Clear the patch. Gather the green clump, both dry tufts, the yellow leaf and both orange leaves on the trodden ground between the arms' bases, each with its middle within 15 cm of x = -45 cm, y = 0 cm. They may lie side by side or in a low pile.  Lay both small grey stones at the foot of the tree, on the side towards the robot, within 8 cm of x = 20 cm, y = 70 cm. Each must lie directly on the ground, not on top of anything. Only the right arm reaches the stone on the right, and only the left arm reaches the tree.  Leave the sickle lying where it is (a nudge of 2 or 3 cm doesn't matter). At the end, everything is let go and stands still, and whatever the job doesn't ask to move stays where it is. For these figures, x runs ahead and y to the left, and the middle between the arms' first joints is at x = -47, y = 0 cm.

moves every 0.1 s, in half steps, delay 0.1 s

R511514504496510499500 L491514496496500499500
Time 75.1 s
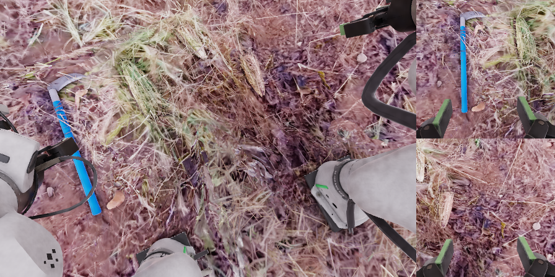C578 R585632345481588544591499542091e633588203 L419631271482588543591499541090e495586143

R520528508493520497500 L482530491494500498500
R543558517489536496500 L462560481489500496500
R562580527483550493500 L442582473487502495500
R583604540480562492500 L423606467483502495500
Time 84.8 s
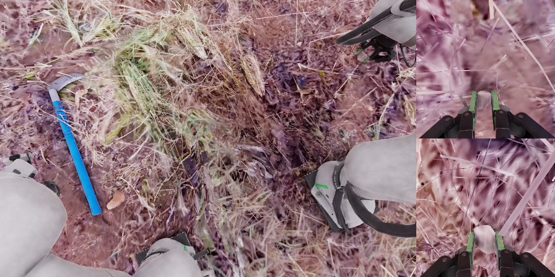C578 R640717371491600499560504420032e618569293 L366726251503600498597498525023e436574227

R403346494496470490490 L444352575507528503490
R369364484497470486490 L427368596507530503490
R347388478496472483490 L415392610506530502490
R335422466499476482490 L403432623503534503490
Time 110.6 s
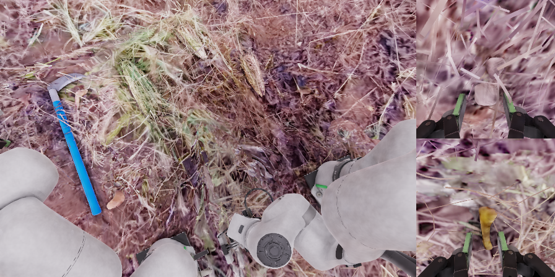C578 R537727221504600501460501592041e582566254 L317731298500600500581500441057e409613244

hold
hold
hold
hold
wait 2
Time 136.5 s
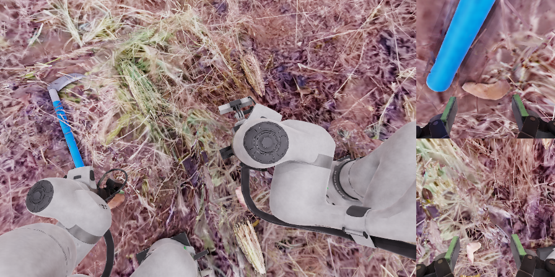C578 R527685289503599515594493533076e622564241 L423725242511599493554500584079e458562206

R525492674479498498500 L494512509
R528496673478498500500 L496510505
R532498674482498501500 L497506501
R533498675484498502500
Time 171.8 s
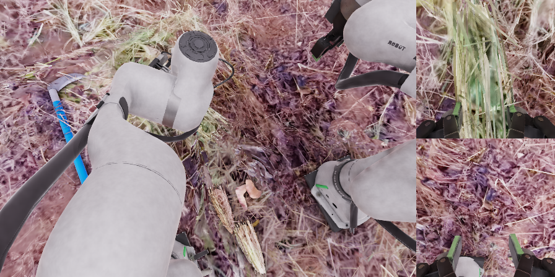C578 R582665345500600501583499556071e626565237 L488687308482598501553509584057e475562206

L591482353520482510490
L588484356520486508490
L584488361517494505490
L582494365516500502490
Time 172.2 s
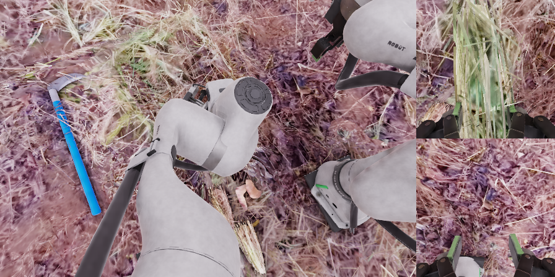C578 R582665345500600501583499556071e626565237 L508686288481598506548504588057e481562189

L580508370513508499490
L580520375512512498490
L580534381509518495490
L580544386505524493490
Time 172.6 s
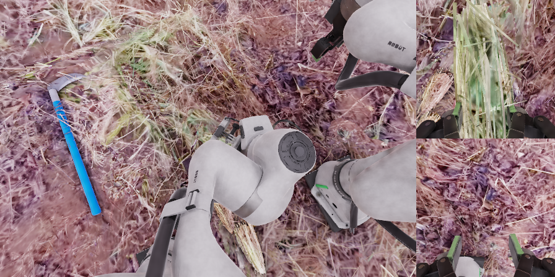C578 R582665344500600501583499556071e626565237 L526688269484598511555500584057e481564176

L581550388499530491490
L582552391497532492490
L588556393493536491490
L592560393488538491490
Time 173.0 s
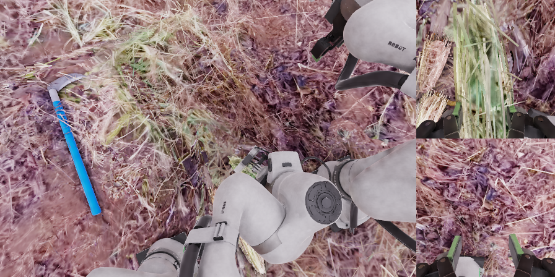C578 R582665344500600501583499556071e626565237 L543695252491599512569497573057e480565174

L593576397486540492490
L594586400483540493490
L578602419483540495490
L563614439482536497490
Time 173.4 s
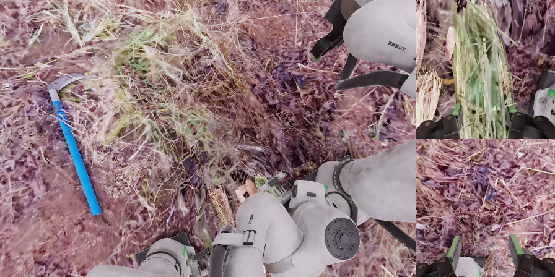C578 R582665344500600501583499556071e626565237 L557705236496599511583497556057e483564186

L543608463478528496490
L532602474475522492490e526544758
L522590478477518493490e523550705
L507578481479512498490
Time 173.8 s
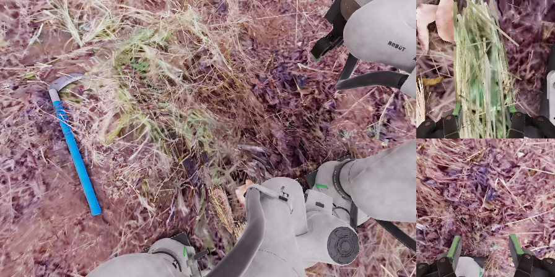C578 R582665344500600501583499556071e626565237 L563717233500600506590497543057e488566212

L500554485487506501490
L500532494496504500490
L499514504
L494506509
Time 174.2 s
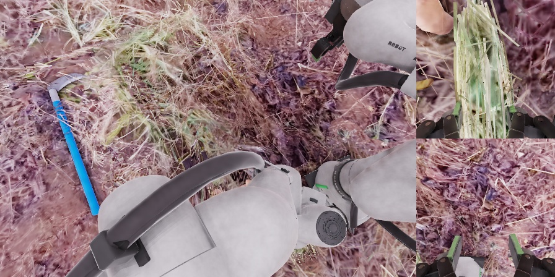C578 R582665344500600501583499556071e626565237 L564726230501600498592500540057e491571228

L492500510
L491496512
L489494511506500502534
L488494513504500501534
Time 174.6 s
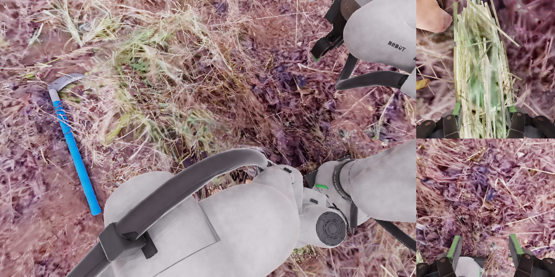C578 R582665344500600501583499556071e626565237 L565726229501600498592500540057e492572229

L488494513504500501534
L488494513504500501526
L488494513504500501517
L489494511504500501508
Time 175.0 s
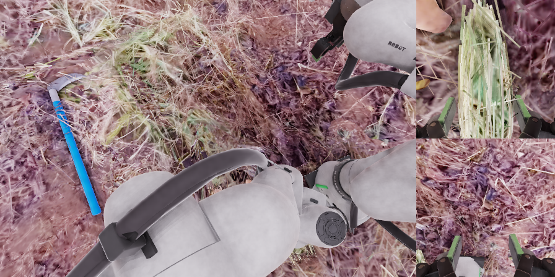C578 R582665344500600501583499556071e626565237 L565726230501600498592500540091e492572229

L490494509
L489496506
L488498502
L492500499
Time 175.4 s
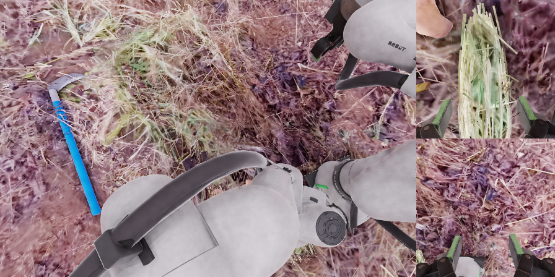C578 R582665345500600501583499556071e626565237 L564725231501600500591499540091e491571228

L495500496
L500500496
L501500496
hold
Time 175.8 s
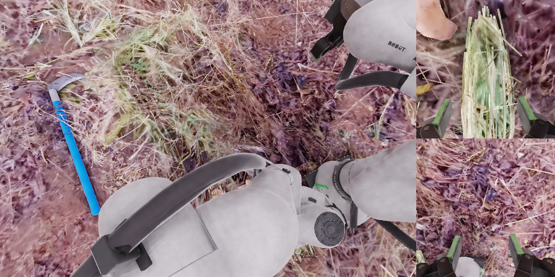C578 R582665345500600501583499556071e626565237 L563725231500600500592500540091e491571227

hold
hold
hold
L501482498
L501464498500504500500
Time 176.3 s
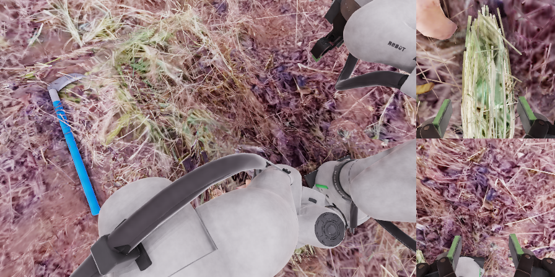C578 R582665345500600501583499556071e626565237 L563725231500600500592500540091e490570226

L499430504502510501500
L491400512504518501500
L459382544508524501500
L425374574512530503500e478470155
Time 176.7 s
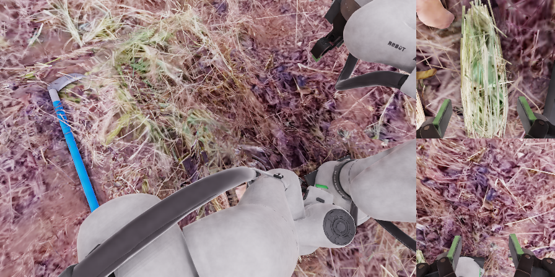C578 R582665345500600501583499556071e626565237 L566714229501600496593500536091e485567220

L386382603510534502500e478486166
L362378630504538500500e478498172
L338368653502542494500e478506166
L314356673503546493500e482512157
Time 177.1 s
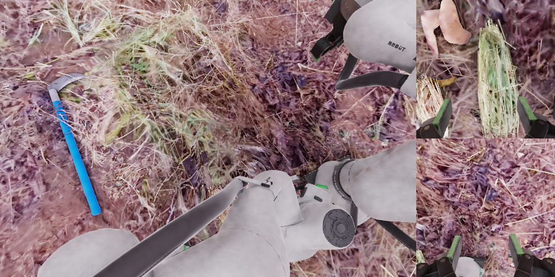C578 R582665345500600501583499556071e626565237 L555711234495600498596505528091e478563213

L292346682503550488500e487520144
L267336689503554486500e499526131
L241332689506556485500e516534114
L214330687510558485500e541540107
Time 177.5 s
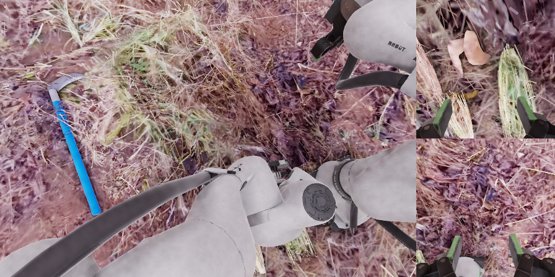C578 R582665345500600501583499556071e626565237 L543705243495600494598506517091e466562210

L190332678512560486500e566550102
L168334667515562489500e597558108
L152338647517562490500e625566117
L147342624517560490500e655570140
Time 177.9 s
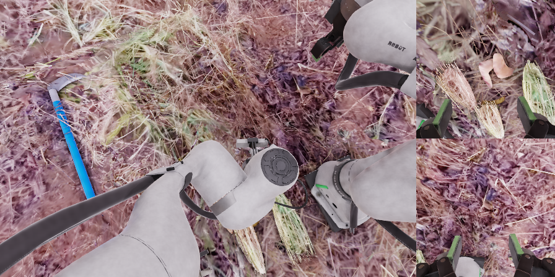C578 R582665345500600501583499556071e626565237 L522696257497600492600503501091e453563195

L162352591517556490500e683572171
L189364561516550491500e707570214
L246384532518540492500e723564266
L307404513517530494500e725552325
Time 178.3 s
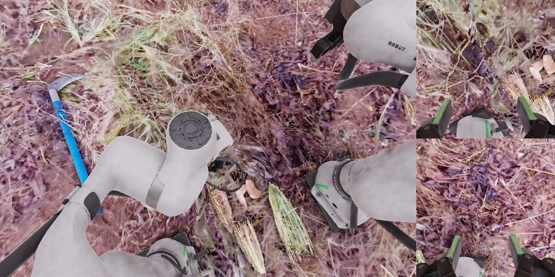C578 R582665345500600501583499556071e626565237 L482682268499600493598500480091e449567171

L384428505517518496500e715538383
L441448507515512500500e697524432
L480462513513508501500e685512464
L493470517510504502500e679504479
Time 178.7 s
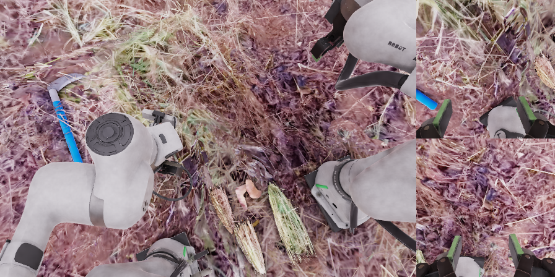C578 R582665345500600501583499556071e626565237 L466677266501600496596498473091e454572156

L497472518510502502500e676500486
L499472519510502502500e676500486
L498470521510502502500e676500486
L498470521510502502500e676500486
L496472520510502502500e676500486
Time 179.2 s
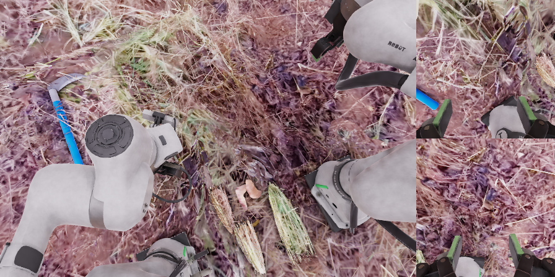C578 R582665345500600501583499556071e626565237 L466676266501600497596499472091e454573155

L496476516508502501500e676498491
L496486511e677496493
L496494505e677492500
Le678490502
